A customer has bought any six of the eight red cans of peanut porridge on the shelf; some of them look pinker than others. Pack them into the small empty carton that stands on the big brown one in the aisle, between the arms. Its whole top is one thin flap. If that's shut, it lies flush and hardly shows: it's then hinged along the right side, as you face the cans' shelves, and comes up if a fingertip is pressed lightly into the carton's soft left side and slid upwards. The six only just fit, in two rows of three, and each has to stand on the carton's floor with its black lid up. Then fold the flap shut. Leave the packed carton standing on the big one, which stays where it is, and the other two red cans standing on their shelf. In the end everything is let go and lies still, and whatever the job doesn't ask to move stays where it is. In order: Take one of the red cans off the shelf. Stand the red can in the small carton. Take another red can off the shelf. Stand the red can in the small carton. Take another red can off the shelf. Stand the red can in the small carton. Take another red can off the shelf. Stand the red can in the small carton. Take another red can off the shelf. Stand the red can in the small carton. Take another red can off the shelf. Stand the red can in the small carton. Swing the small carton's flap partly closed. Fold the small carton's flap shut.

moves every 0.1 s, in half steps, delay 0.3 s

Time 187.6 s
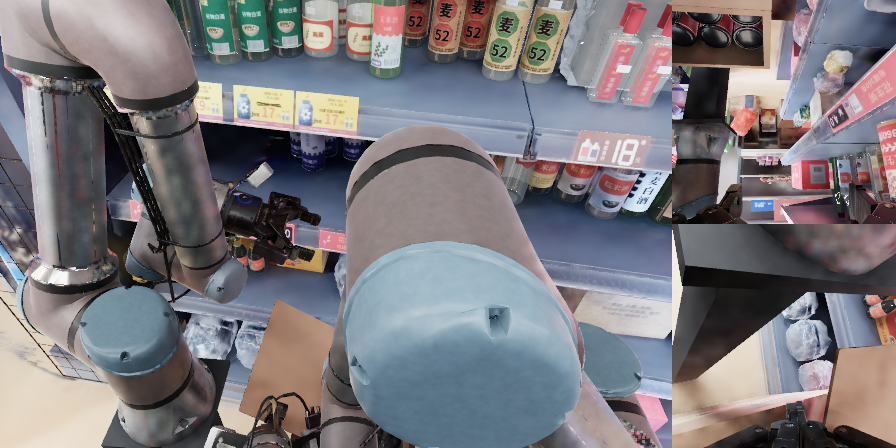C543 R469701335487580559533447578000 L493644395594534491510500600088

R521454493493498495500
R521456495493498495500
R525458494493500495500
R530460495492500494500
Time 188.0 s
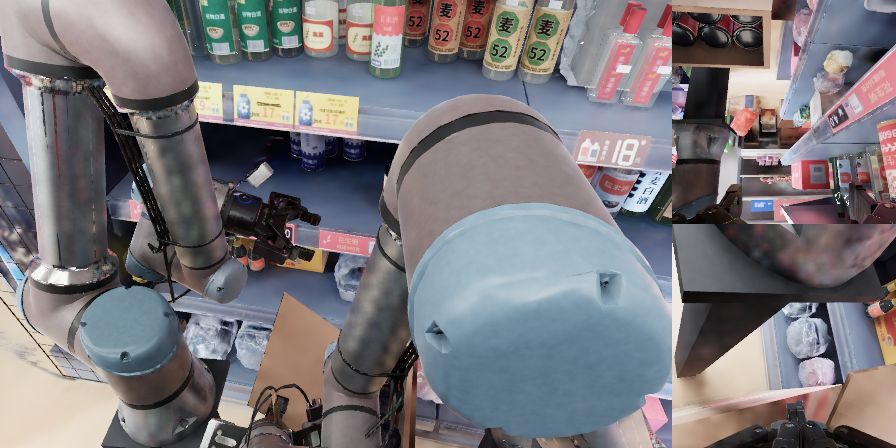C543 R470695334488581557531449580000 L493644395594534491510500600088

R532462495492500494500
R534464495492498494500
R536466496492498492500
R540468497492498492500
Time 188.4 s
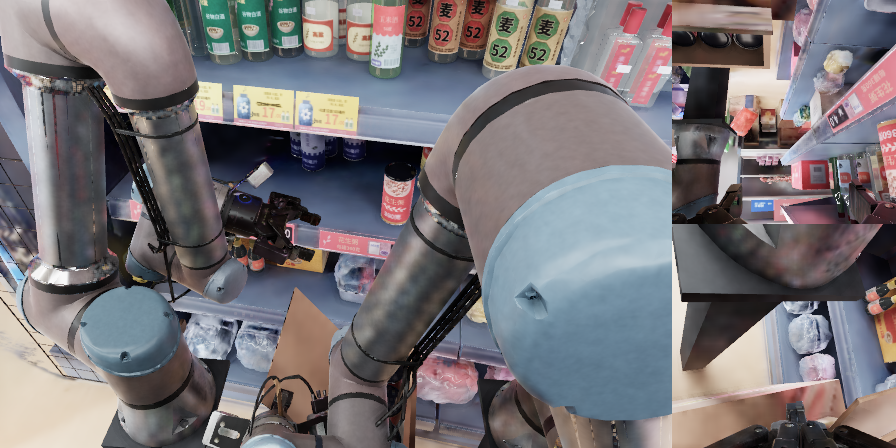C543 R473690333489583554530451582000 L493644395594534491510500600088

R543470499492498492500
R545472498494500491500
R547476500494500491500
R548480502494500491500
